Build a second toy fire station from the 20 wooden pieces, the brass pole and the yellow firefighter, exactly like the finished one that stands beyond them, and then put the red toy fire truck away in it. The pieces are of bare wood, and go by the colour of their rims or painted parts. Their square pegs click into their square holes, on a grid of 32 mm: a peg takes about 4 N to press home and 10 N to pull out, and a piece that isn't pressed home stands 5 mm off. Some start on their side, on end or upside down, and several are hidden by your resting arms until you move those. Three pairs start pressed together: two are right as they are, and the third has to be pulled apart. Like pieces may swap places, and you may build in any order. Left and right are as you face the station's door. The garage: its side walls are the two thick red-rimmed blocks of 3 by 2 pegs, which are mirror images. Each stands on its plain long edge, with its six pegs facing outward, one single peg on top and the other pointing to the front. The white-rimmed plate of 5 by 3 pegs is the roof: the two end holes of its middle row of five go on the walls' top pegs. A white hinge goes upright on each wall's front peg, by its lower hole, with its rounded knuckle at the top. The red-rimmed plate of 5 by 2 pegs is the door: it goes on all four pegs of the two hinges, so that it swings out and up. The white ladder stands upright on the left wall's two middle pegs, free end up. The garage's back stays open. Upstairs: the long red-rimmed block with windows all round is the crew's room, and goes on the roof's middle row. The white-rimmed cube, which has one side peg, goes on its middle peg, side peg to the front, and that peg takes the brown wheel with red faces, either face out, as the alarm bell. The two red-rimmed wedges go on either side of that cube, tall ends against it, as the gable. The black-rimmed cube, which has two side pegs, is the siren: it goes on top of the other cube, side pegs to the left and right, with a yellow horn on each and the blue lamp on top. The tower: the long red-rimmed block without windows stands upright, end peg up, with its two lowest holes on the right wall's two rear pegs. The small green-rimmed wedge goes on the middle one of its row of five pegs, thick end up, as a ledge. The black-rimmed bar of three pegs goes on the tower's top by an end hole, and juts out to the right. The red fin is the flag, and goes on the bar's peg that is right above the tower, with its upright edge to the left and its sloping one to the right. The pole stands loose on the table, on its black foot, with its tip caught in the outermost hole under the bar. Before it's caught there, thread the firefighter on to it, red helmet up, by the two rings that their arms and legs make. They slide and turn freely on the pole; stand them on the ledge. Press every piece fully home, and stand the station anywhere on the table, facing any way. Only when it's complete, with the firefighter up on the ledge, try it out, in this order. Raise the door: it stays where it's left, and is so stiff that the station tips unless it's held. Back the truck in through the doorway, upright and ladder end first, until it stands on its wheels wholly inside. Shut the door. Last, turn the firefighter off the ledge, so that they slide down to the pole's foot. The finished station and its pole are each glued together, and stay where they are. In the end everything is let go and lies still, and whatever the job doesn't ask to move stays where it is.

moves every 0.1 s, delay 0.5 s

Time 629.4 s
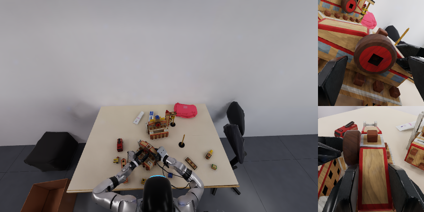C546 R493718349423525558560501580031e561713295 L480719347564500577567450445072e426700281

R512505487497499498500 L496503501e500504495
R514504485497499498500 L496503501e500505495
R515503483497499498500 L497503501
R521504483497505499500 L497501502
